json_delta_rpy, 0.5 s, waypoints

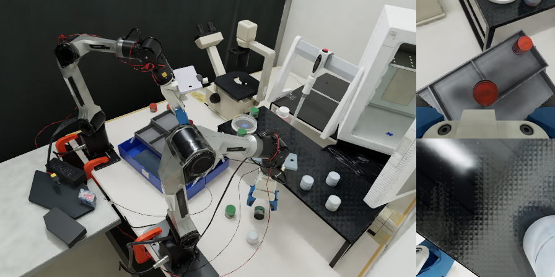R 287 -325 52, 17 7 -98, 60 -80 5, 58. L 253 34 169, 39 -28 -87, -44 -89 9, 30. Camera -255 -626 849, 50 54 -67, 77 -63 7

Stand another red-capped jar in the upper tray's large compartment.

{"right": {"position": {"x": -2.7, "y": 1.3, "z": -3.8}, "rotation": {"roll": -0.2, "pitch": 0.4, "yaw": 0.3}}, "left": {"position": {"x": 3.4, "y": -87.7, "z": 2.1}, "rotation": {"roll": -0.5, "pitch": -2.3, "yaw": -6.7}, "grip": 0.00}}
